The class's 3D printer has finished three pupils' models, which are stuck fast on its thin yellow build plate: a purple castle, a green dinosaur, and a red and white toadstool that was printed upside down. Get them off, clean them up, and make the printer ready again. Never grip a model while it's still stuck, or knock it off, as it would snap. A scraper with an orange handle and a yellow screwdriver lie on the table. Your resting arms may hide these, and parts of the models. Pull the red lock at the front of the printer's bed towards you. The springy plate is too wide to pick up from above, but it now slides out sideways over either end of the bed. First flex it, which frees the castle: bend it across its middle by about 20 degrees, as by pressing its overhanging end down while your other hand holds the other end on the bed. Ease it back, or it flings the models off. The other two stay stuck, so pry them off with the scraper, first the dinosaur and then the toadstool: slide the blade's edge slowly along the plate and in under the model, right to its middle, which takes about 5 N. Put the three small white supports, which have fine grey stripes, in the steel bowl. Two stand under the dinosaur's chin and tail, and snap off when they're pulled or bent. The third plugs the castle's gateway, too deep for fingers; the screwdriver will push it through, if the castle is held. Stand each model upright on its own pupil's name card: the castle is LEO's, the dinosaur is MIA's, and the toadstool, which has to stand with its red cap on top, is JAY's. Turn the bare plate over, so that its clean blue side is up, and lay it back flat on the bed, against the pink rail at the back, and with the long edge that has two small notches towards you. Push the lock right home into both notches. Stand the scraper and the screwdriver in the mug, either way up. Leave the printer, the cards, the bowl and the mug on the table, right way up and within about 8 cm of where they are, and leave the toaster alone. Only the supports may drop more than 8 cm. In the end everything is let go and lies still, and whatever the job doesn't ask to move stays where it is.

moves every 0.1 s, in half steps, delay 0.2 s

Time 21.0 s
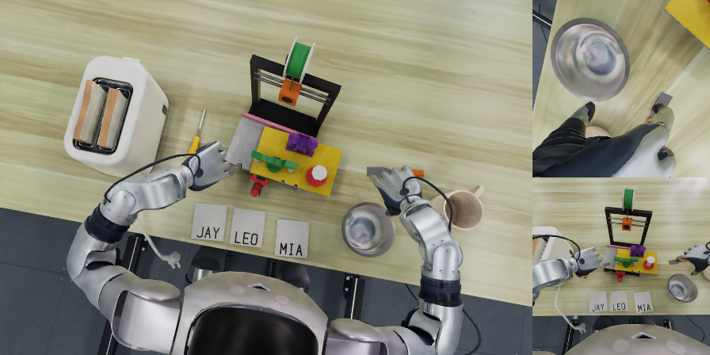C580 R569679274506598483474518595058e573648212 L473670285482596522593510535091e428650240

R554532543496530509489 L472490527488484476500
R552528539495528507500 L472492527488482476500
R553530537493528507489 L472492527488482476500
R551530537493528507489 L472492527489482475500
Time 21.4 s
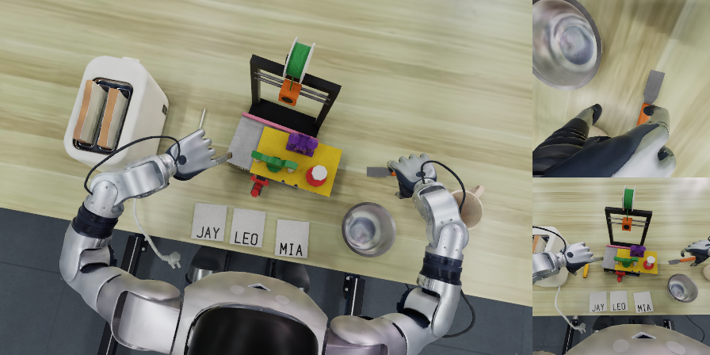C580 R578684281498598481491519598047e571648221 L468669289492599513590502543091e427648240

R549530536493528507500 L474492527490484477500
R531524517495518505500 L485488519495490483500
R515514503496508501500 L482488522493488481500
L478488526492486477500
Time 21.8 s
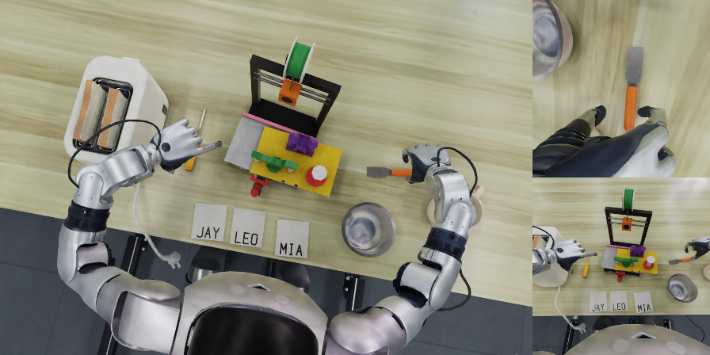C580 R586689287491597479506522597035e570646230 L464670292502600505586496551091e426647240

R497494507 L475488529492484477500
R497494507 L484488521495488485500
R497494507 L487486517498490486500
R497494507 L489486516498492486500
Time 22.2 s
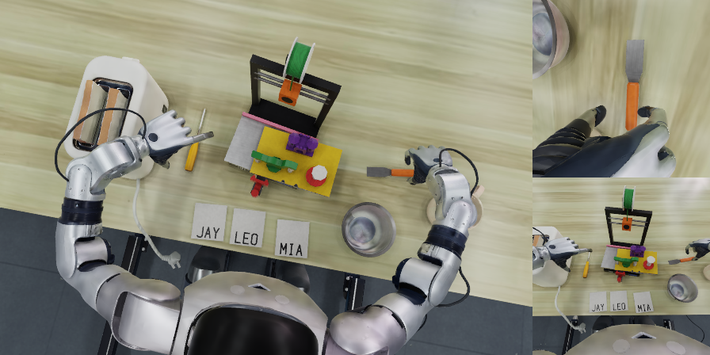C580 R587690287491597478506523597035e570645231 L460670295511599499581491558091e426647241

R497494507 L487486519498492486500
R497494507 L487486519498492486500
R497494507 L489488516498492486500
R497494507 L489488516498492486500
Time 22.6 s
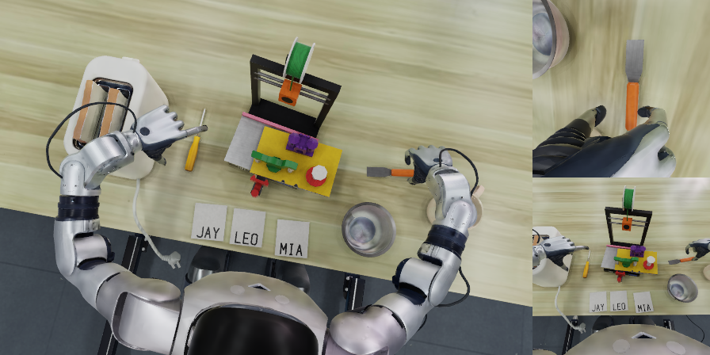C580 R587690287491597478506523597035e570645231 L458670297518598496577489562091e427646242

R497494507 L492486514498494490500
R499494506 L496486509501496494500
R499494504 L497486507
L499488506
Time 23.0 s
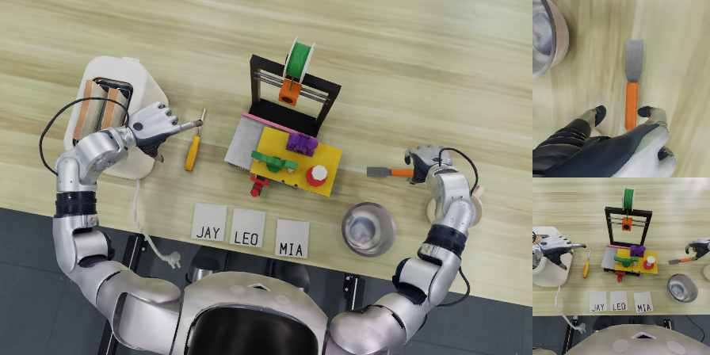C580 R587689287491597478506522597035e570645231 L457670299522597494574487566091e427645243

L499488506
L499488506
L499488506
L499488506
L499488506
L501488506
L501488504
L501488504
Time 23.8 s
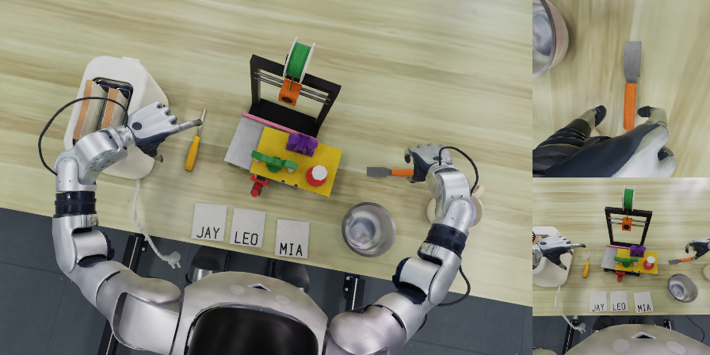C580 R586689287491597479506522597035e569645232 L457670299523597494574487566091e427645243

L501488504
L501490504
L499490504
R500520500 L501490504
R500536500 L501490504
R504544497 L499488504
R502530498 L499490504
R502524498498500498500 L501490504
R500524498 L501490504
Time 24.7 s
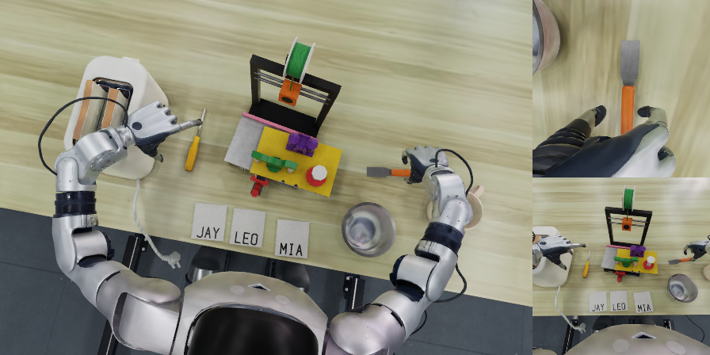C580 R587694287490597479506521597035e568646233 L456669299523597494574487566091e427645243

R498524498 L501490504
R498522498 L501490504
R498514500 L501490504
R500516500 L501490504
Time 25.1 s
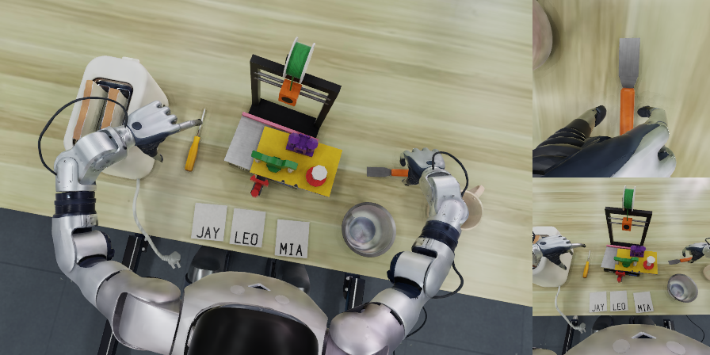C580 R587698287490597479507521597035e567646235 L456669299523597494574487566091e427645243

R500518500 L501490504
R499520496 L501490504
R499516494 L501490504
R497510496 L501492504
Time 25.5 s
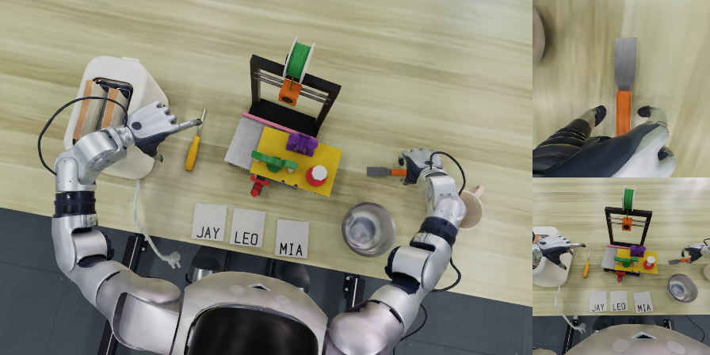C580 R587700288490597480507521598035e566645237 L456669299523597494574487566091e427645244

R498506498498500498466 L500494502
R498502500498500498466 L500496502
R498502500498498500488
R498504500500500500488
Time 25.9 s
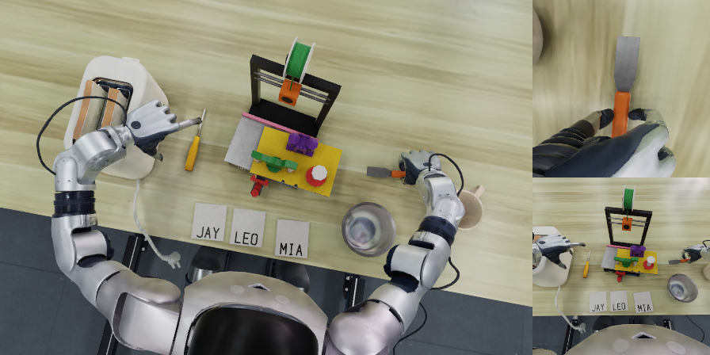C580 R587700287490597479507522597016e566645238 L457669299523597495574486566091e427645244

R498506498498498498488e498502500
R496504501
R500504498
hold
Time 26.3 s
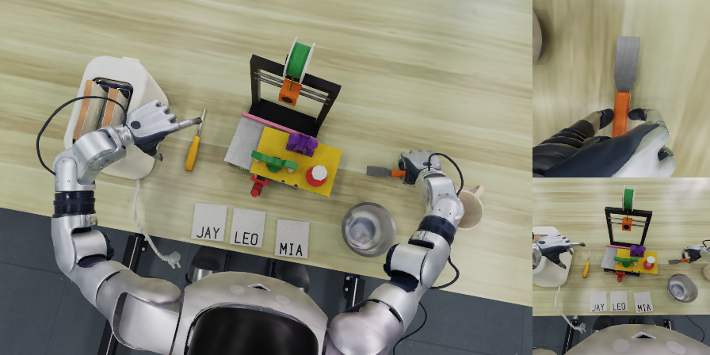C580 R587700287490597480507521597016e566645238 L457668299523597495574486566091e427645244

hold
hold
hold
hold
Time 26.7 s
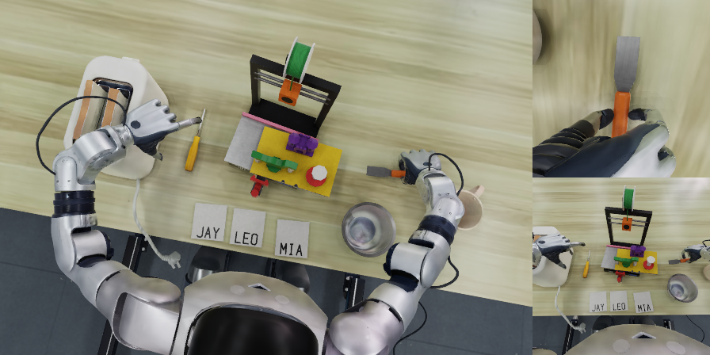C580 R587700287490597479507521597016e566644238 L457668299523597495574485566091e427645244

hold
hold
hold
R497502496
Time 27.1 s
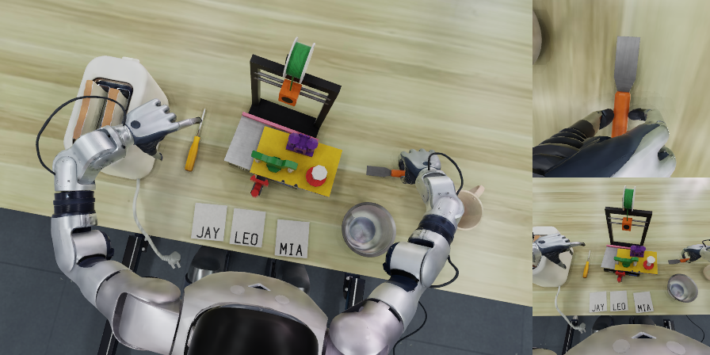C580 R587700288491597479507521597016e566644238 L457668299523597495574485566091e427645244

hold
hold
R499504496
R499504496
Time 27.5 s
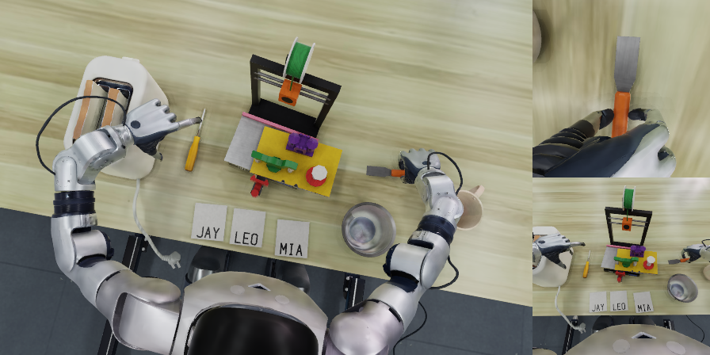C580 R587700288492597479507522597016e566645238 L457668299523597495574485566091e427645244

R497494496500510502490
R495484495498518502490
R489482498500530502490
R488482502502538502490
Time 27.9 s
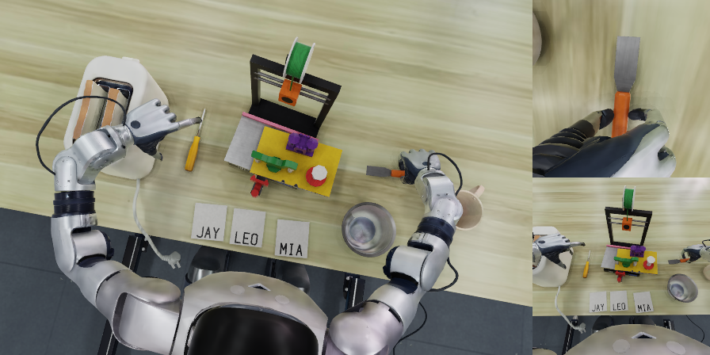C580 R586700287490597478511523597016e566648235 L457668299524597495574485566091e427645244

R487484506506546499490
R489484506506548499490
R493484505506550499490
R497484505506550497490
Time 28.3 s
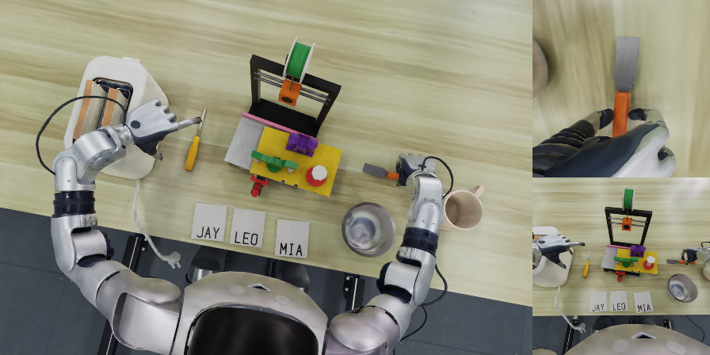C580 R582700286484597479533525591016e564654230 L457668299523597495574485566091e427645244

R498484502505550495490
R500486500505550495490
R500488498503550495490
R500488498503548495490
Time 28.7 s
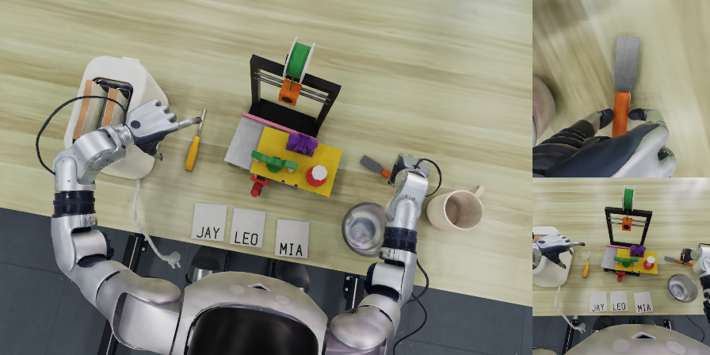C580 R580700286479597485558525578016e559658230 L457668299524597495574485566091e427645244

R500486500503548493490
R498486502503548493490
R498488500503548493490
R497490496501548492490
